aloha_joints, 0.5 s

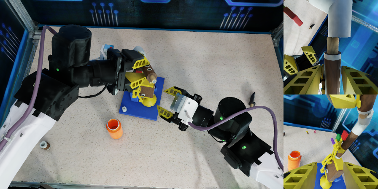R joints 36 68 42 15 -23 -30, 282 -23 267, 50 85 -17, 82 -40 41, 39. L joints -25 81 86 -32 40 -99, 318 37 366, 35 -86 -37, 54 -14 83, 30. Camera 34 34 826, 43 1 -90, 4 -100 1
[-0.433, 1.419, 1.507, -0.564, 0.690, -1.722, 0.32, 0.627, 1.190, 0.731, 0.270, -0.405, -0.516, 0.42]

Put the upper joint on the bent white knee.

[-0.413, 1.438, 1.545, -0.589, 0.716, -1.706, 0.00, 0.627, 1.190, 0.731, 0.270, -0.405, -0.516, 0.42]
